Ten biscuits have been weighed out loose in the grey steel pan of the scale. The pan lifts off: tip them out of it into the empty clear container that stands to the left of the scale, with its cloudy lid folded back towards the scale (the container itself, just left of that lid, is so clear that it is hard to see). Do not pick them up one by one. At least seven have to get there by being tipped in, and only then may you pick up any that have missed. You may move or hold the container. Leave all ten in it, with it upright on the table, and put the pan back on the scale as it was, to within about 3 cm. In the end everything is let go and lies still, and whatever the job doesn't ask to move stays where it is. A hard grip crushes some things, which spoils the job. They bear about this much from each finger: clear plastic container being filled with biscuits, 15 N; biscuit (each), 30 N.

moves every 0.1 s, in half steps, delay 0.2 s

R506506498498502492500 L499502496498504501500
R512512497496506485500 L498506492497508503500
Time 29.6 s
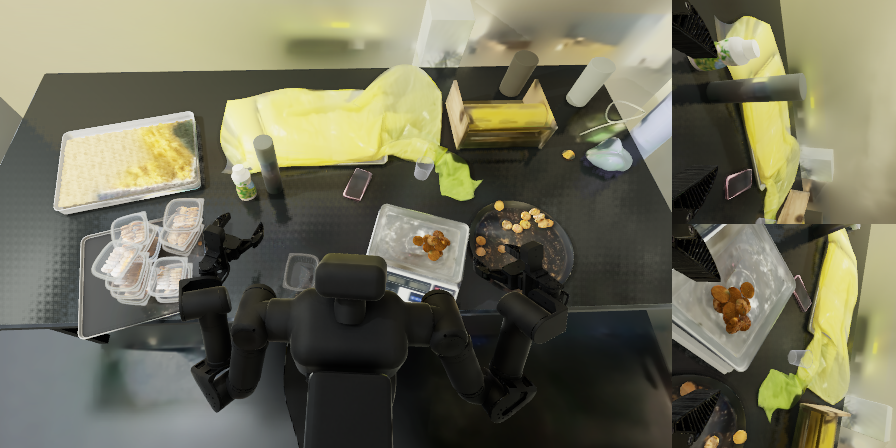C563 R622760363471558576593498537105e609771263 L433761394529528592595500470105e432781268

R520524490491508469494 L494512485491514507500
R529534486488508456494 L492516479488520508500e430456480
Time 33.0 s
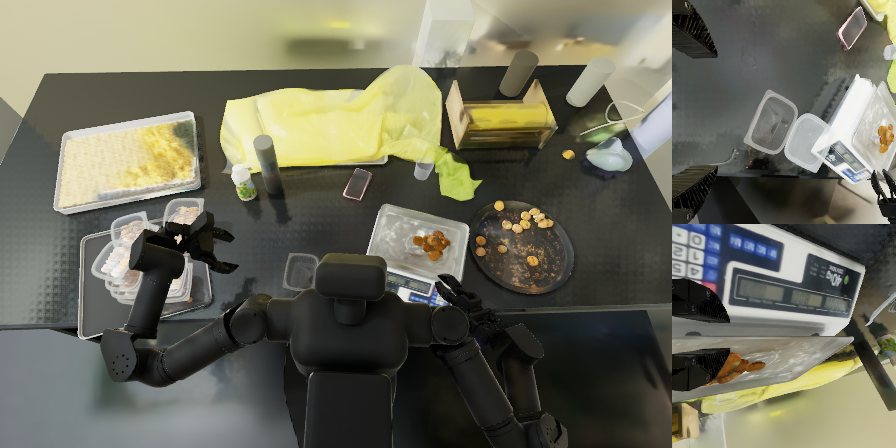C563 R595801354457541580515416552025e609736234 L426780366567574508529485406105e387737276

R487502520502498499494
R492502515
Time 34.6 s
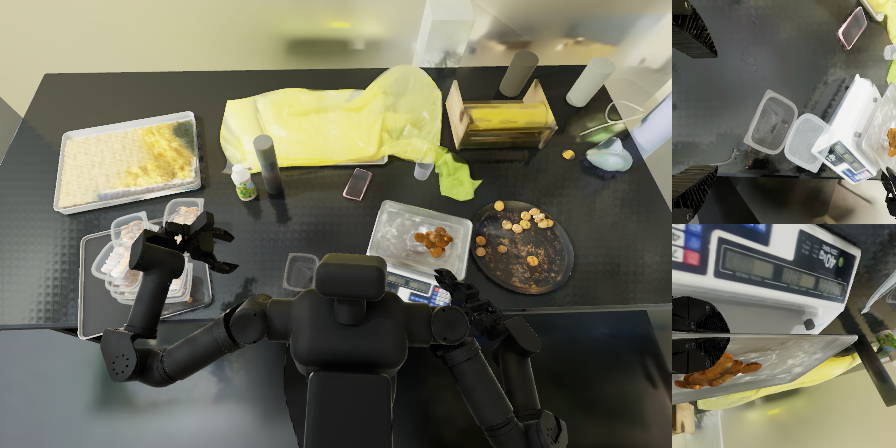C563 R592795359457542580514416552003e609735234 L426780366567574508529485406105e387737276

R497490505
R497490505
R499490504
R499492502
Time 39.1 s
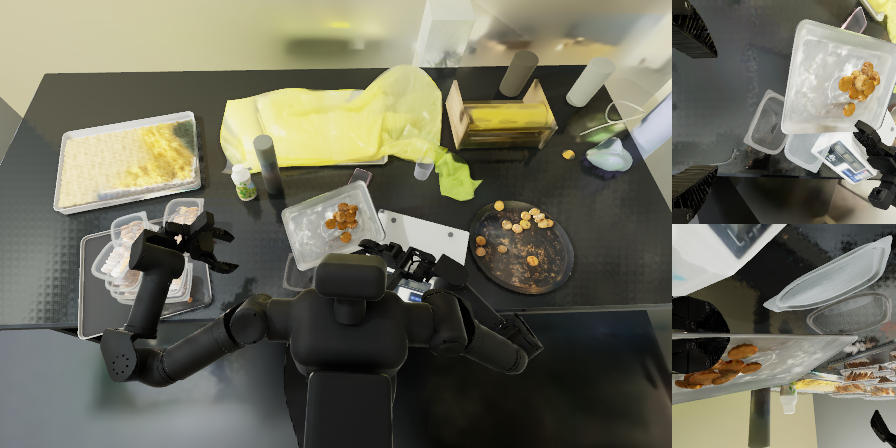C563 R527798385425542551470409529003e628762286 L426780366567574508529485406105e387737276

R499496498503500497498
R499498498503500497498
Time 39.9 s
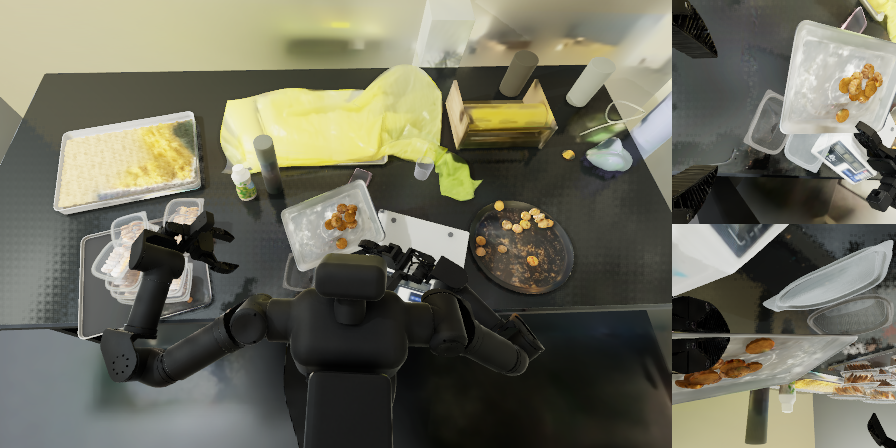C563 R527797385426541553467409526003e628762285 L426780366567574508529485406105e387737276

R499496498503502495498
R499494498
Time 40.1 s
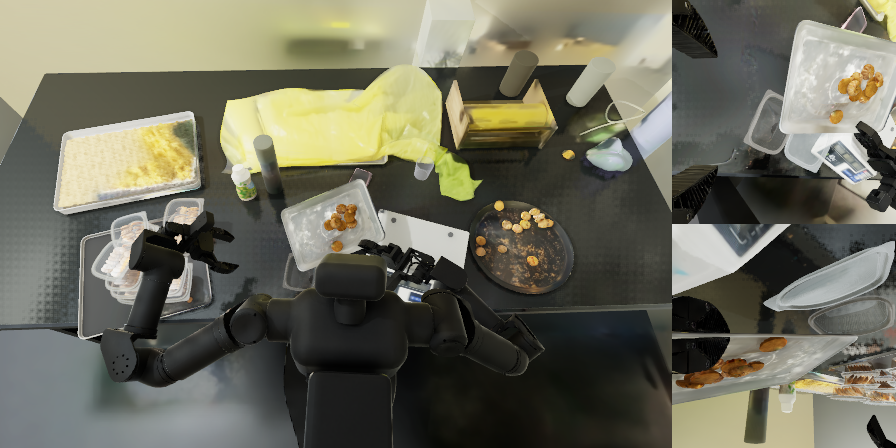C563 R527797385426541553466409524003e628762285 L426780366567574508529485406105e387737276

R499492498503500495498
R499492498503500495498
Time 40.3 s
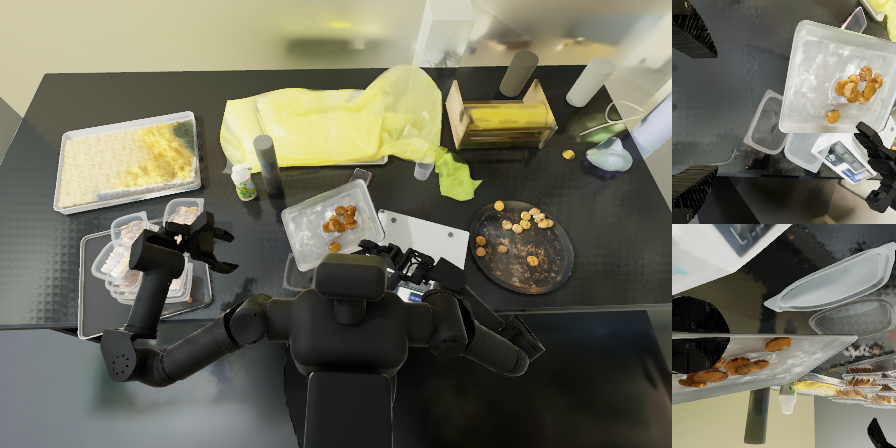C563 R527797384427542554465409524003e628762285 L426780366567574508529485406105e387737276

R499492498503500495498
R498492499502500493498
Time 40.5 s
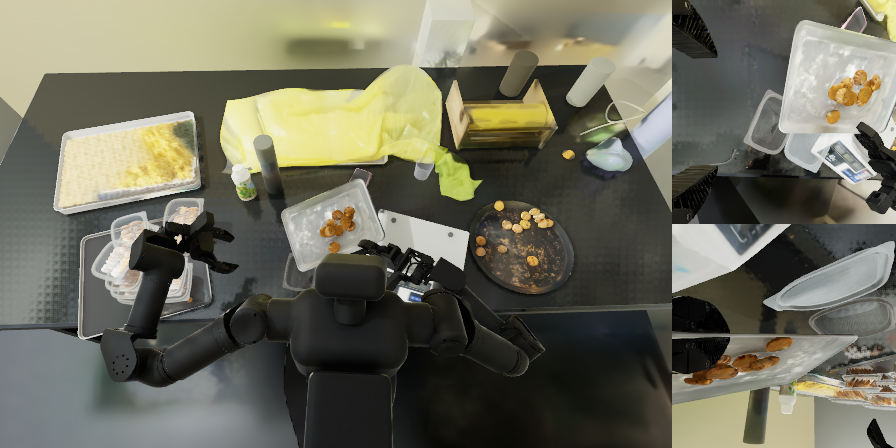C563 R527796384428543554464410523003e628762285 L426780366567574508529485406105e387737276

R497490497502502493498
R495484497504502493498
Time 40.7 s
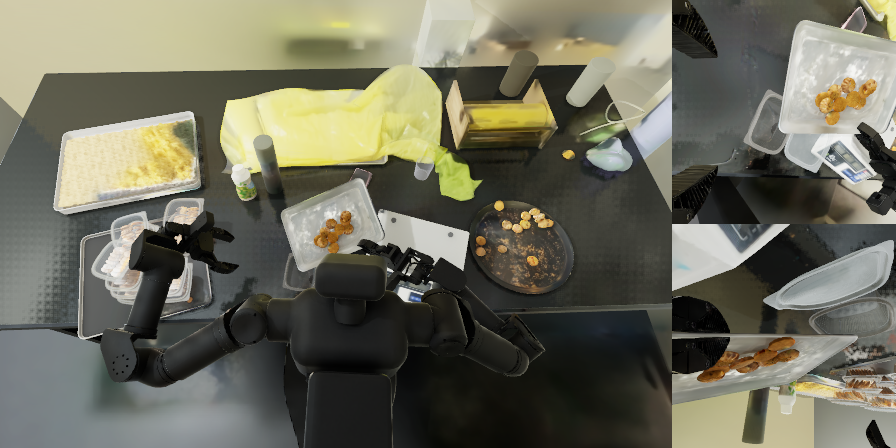C563 R527795384428544554462410523003e628762285 L426780366567574508529485406105e387737276

R495486495502500493498
R495486495502500493498
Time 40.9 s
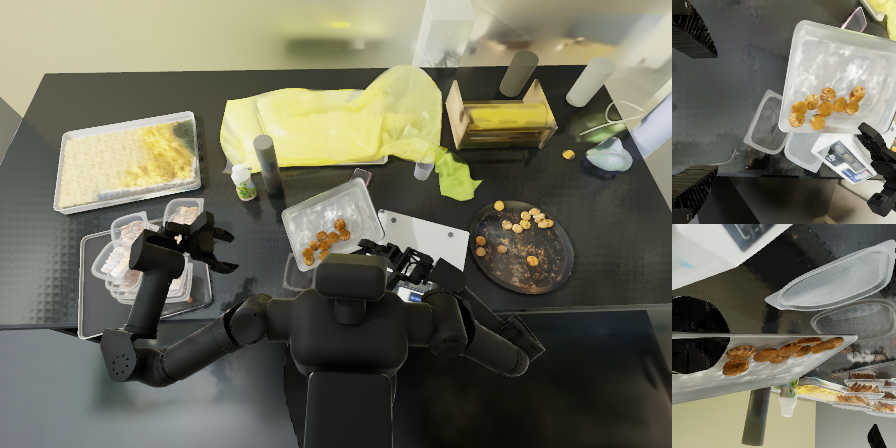C563 R526794384430545555460411522003e628762285 L426780366567574508529485406105e387737276

R493484498504500493498
R493484496506500492498
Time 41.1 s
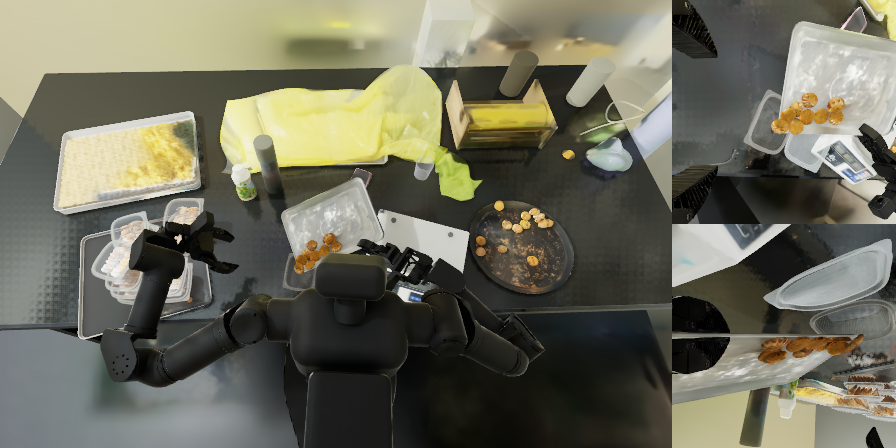C563 R526793383431547555458412522003e628762285 L426780366567574508529485406105e387737276

R495486495507500494498
R494488493507500496498
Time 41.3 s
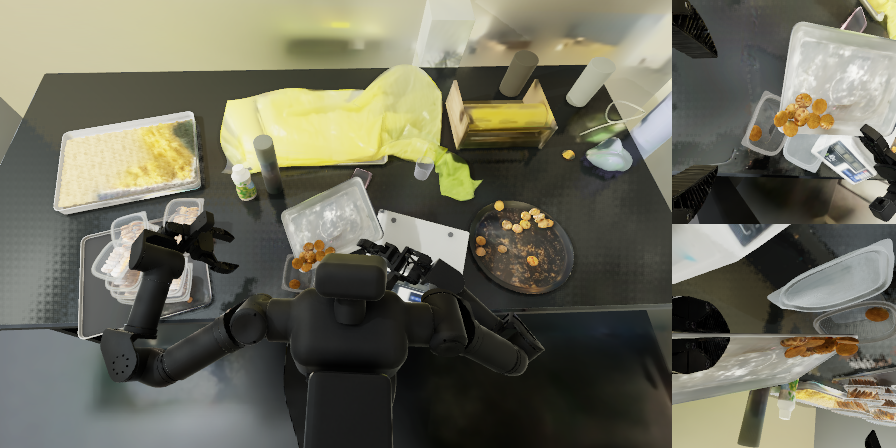C563 R525792383433548556455413521003e628762285 L426780366567574508529485406105e387737276

R496492493509500495498
R495492491510500497498
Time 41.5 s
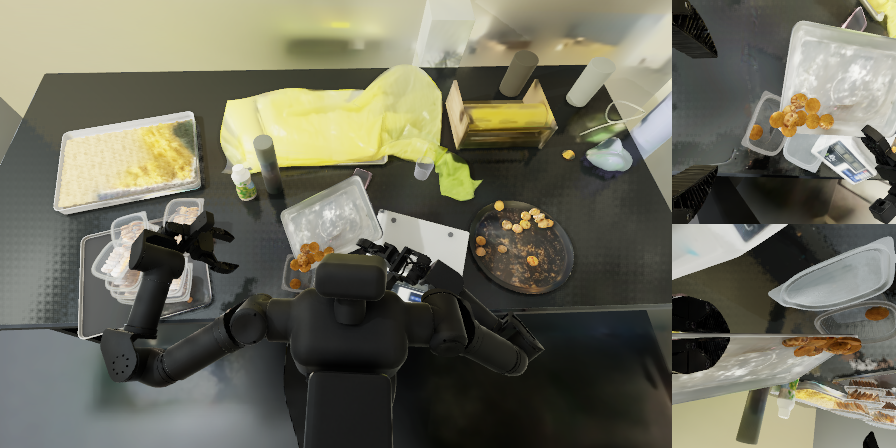C563 R525790383433548557454413518003e628762285 L426780366567574508529485406105e387737276

R496492493510500499498
R498492492510498499498
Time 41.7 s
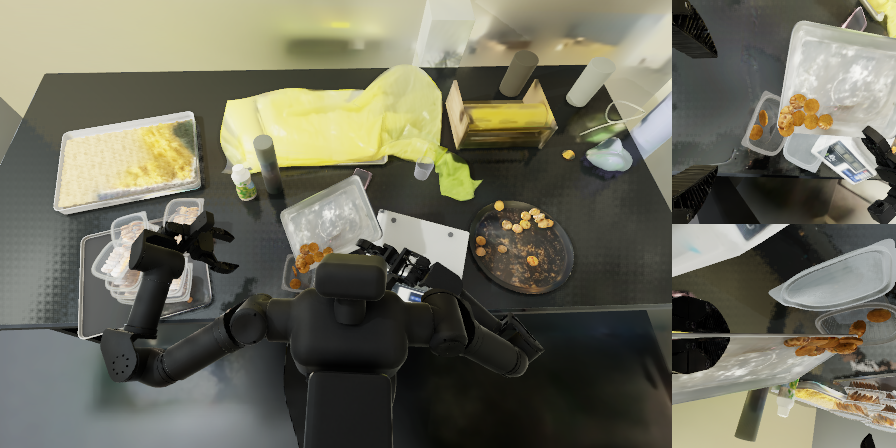C563 R525789382434547559452413515003e627762284 L426780366567574508529485406105e387737276

R500492494510498497498
R500492494510500497498
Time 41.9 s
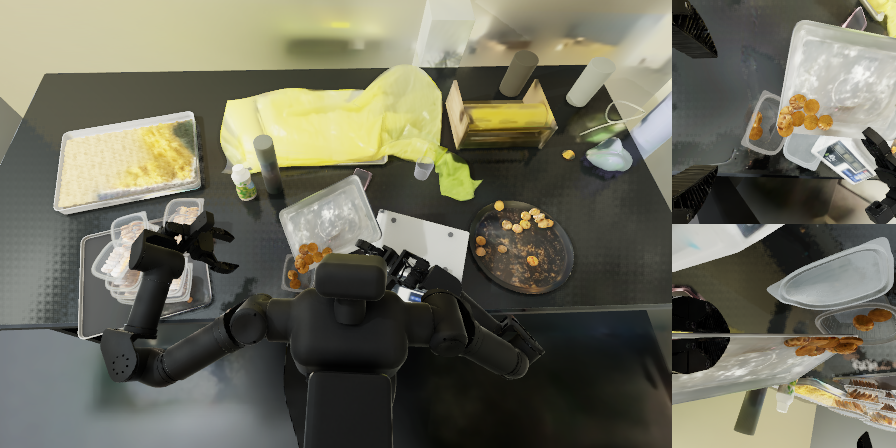C563 R524789381434544560452413512003e628762283 L426780366567574508529485406105e387737276

R498492492510500499498
R500492492510498499498
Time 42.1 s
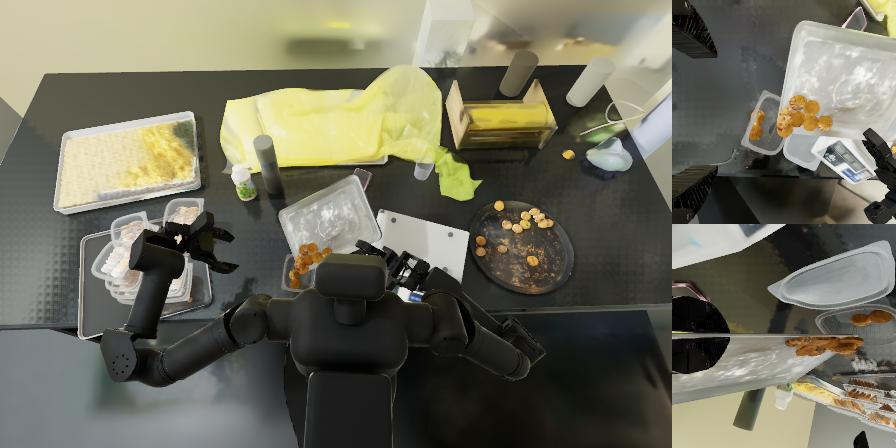C563 R524788381434542562451413508003e628761281 L426780366567574508529485406105e387737276

R500492494510498499498
R500492494510500499498
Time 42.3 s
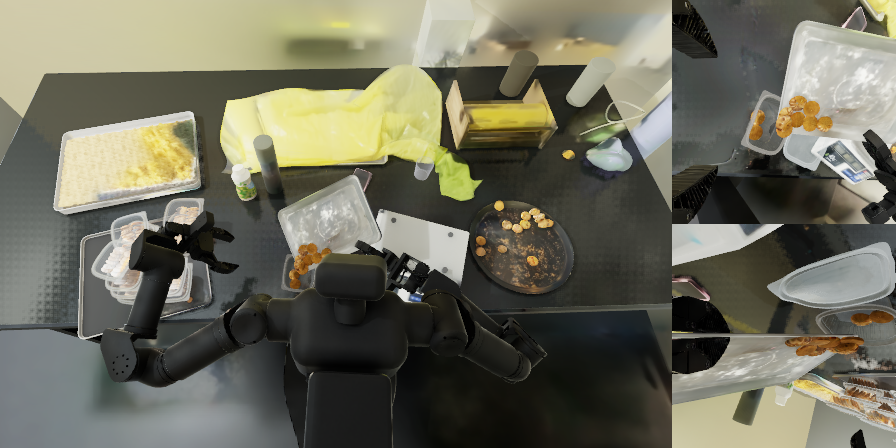C563 R524787380433541562452413505003e628760280 L426780366567574508529485406105e387737276

R498492492510500497498
R498490492507500496498
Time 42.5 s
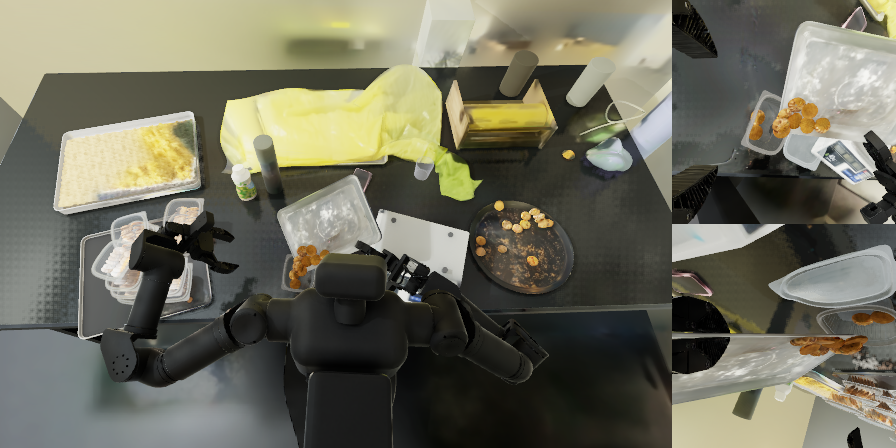C563 R524786380433538563451413501003e628760279 L426780366567574508529485406105e387737276

R496486493507500496498
R496486493509502495498
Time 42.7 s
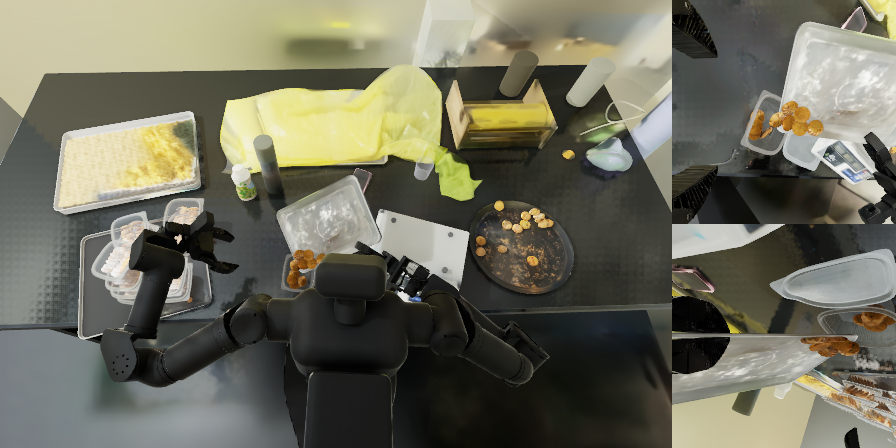C563 R523786379433537564450413499003e628759278 L426780366567574508529485406105e387737276

R498486492509502495498
R495486489507500496498
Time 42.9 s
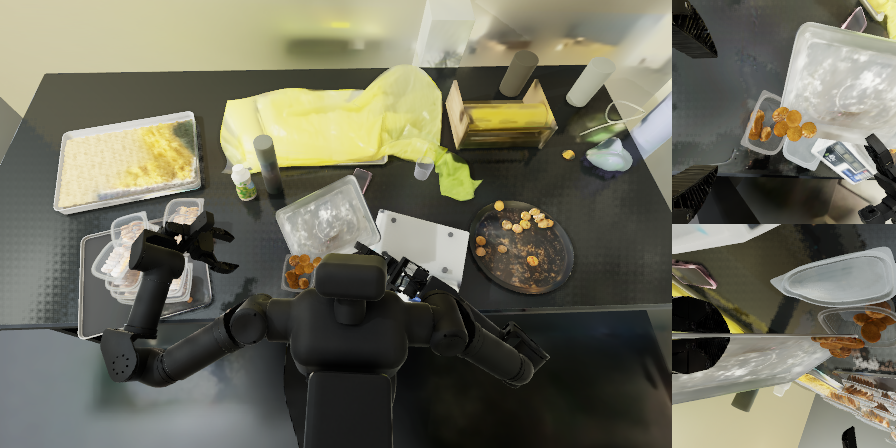C563 R523784378434536565449414496003e628759278 L426780366567574508529485406105e387737276

R495486489509500493498
R494486487510502493498e491506482
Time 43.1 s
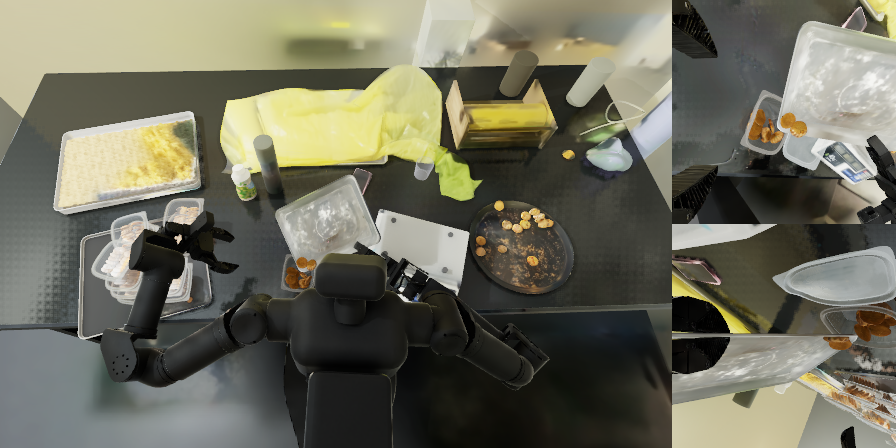C563 R522783377434535567448415493003e628759277 L426780366567574508529485406105e387737276

R492484486510502493498e488506480
R489484484509500493498
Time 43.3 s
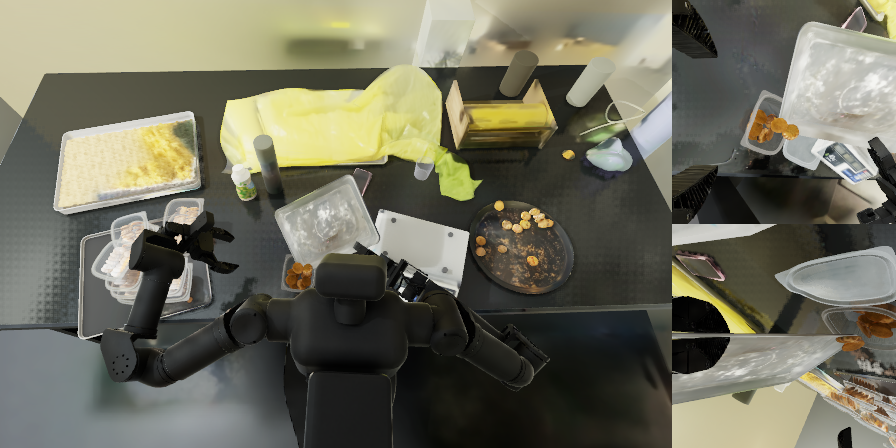C563 R522781377435534568445417490003e627759276 L426780366567574508529485406105e387737276

R491484484510500493498
R494488487509500495498
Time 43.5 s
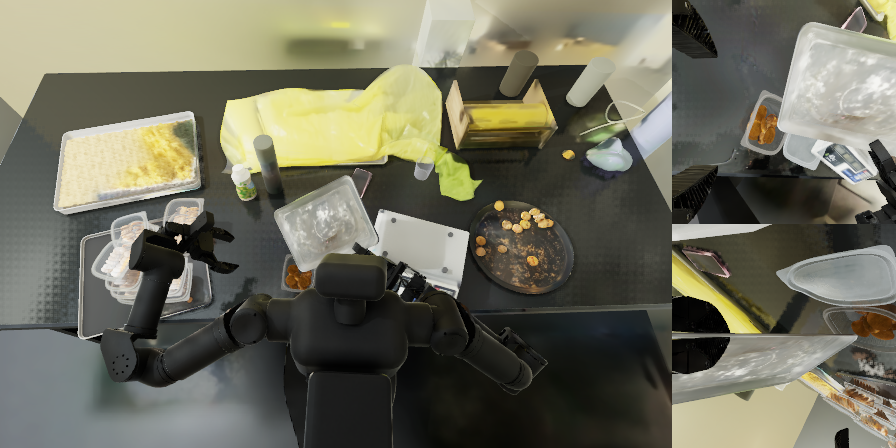C563 R521780375436534569443419487003e626760274 L426780366567574508529485406105e387737276

R495492491
R499494496
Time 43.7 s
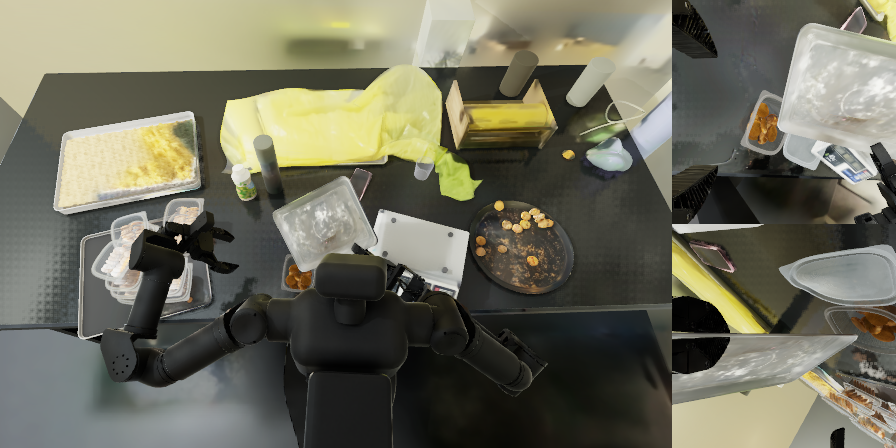C563 R520778374437532570441421484003e626760273 L426780366567574508529485406105e387737276

hold
hold
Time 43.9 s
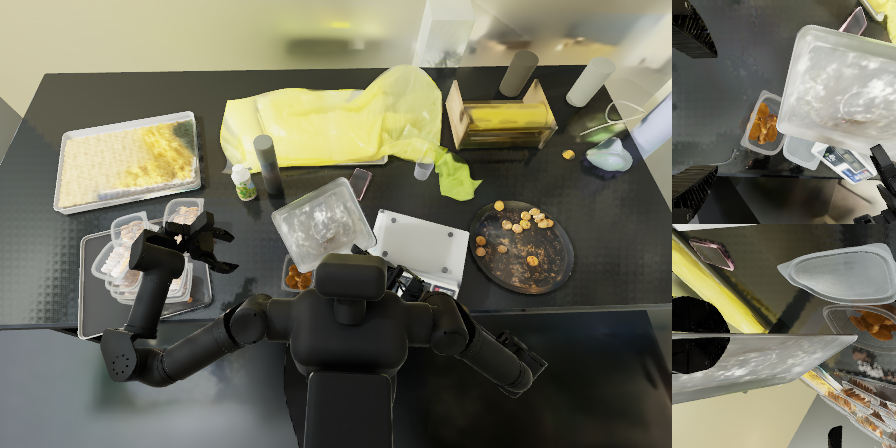C563 R520778373436532570441421483003e626760272 L426780366567574508529485406105e387737276

hold
hold
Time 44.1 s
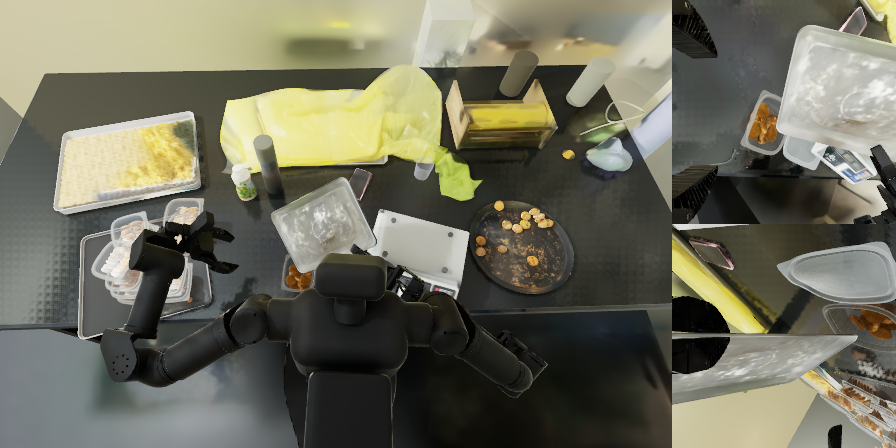C563 R519778373436532570442421483003e626760272 L426780366567574508529485406105e387737276

hold
hold
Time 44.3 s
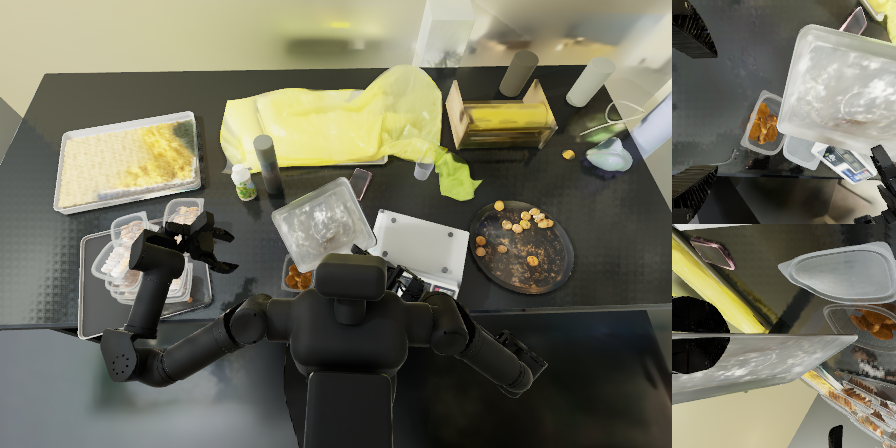C563 R520777373437532571441421483003e626760272 L426780366567574508529485406105e387737276

hold
R507500509498500501498
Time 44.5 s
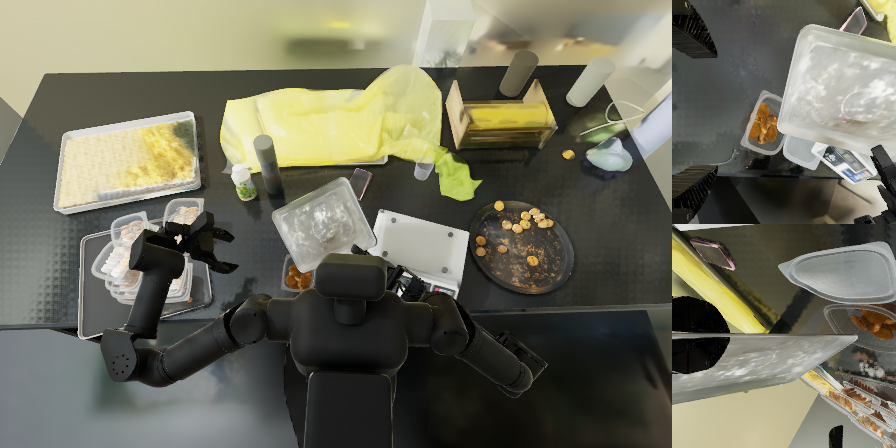C563 R520777373437532571441421483003e626759272 L426780366567574508529485406105e387737276

R513500517493500504498
R537504535487502512498
R557506548480504518498
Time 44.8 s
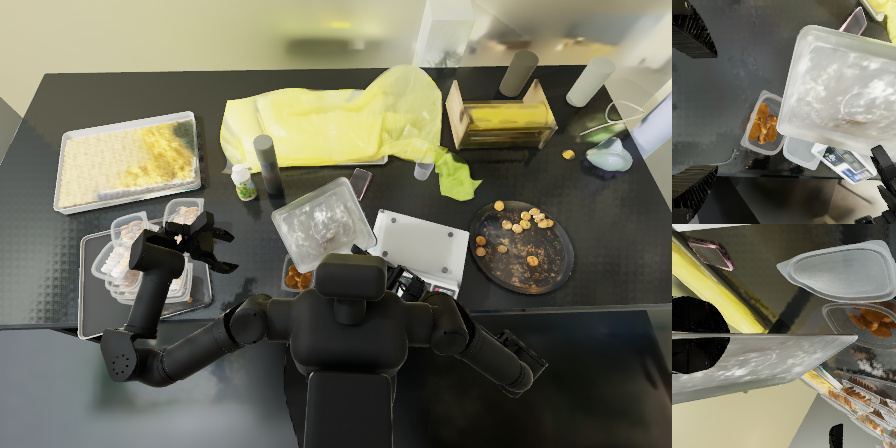C563 R520777373436533570443420485003e627759273 L426780366567574508529485406105e387737276

R591518549475510522498
R613526541472514525498
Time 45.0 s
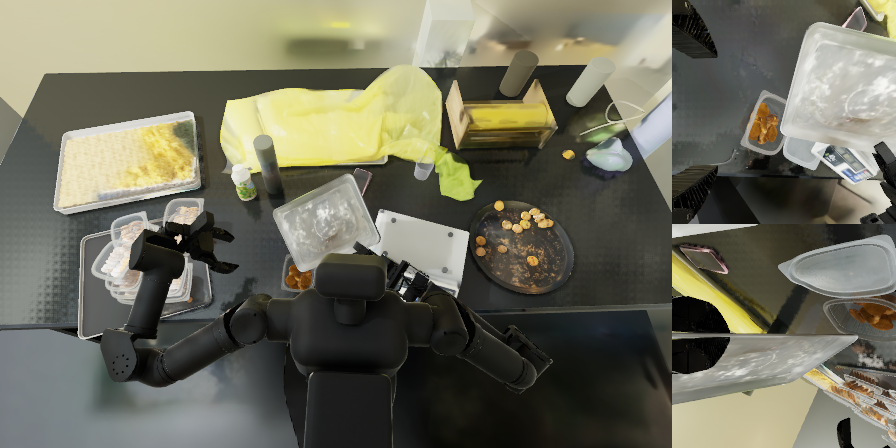C563 R523778376434533567448415491003e630756275 L426780366567574508529485406105e387737276

R635540522468522526498
R643544507466526528498
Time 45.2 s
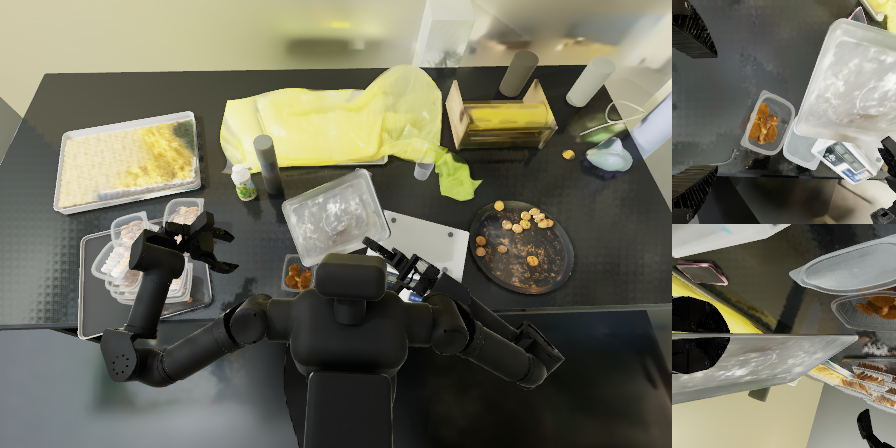C563 R532779380433533566458409501003e633749275 L426780366567574508529485406105e387737276

R641544483470530525498
R634538468474532520498
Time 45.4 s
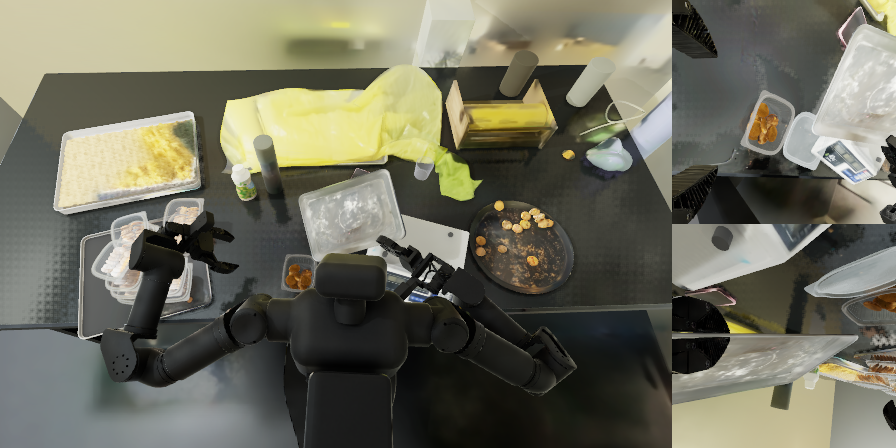C563 R545782382434533567469406516003e634743269 L426780366567574508529485406105e387737276

R621534451476532519498
R616530447480532518498
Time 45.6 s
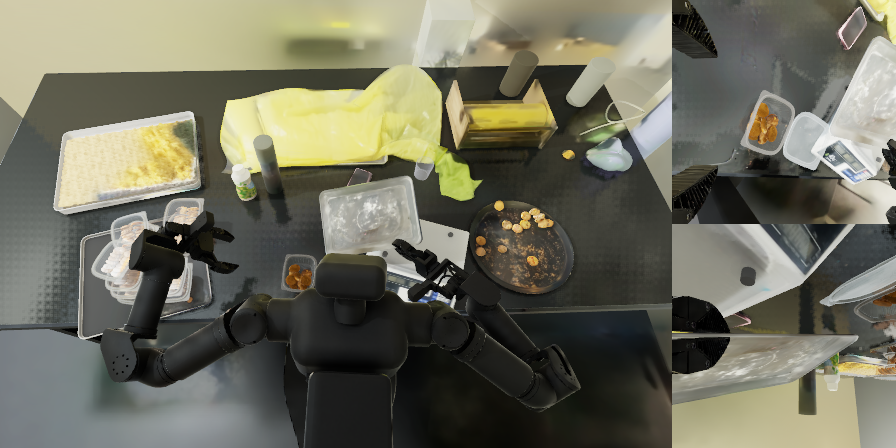C563 R562787378440535571482407531003e630740257 L426780366567574508529485406105e387737276

R603532440480530518498
R597534437480530518498
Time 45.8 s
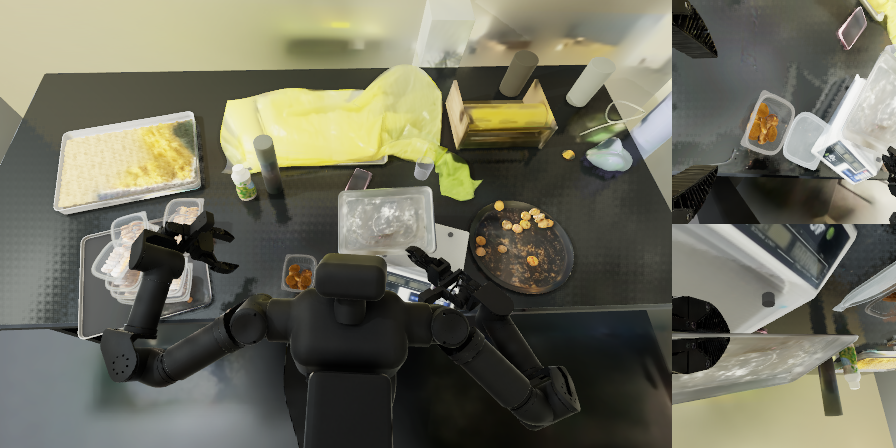C563 R571789374444536574490408537003e626737251 L426780366567574508529485406105e387737276

R577536443484526517498
R563538451487520514498
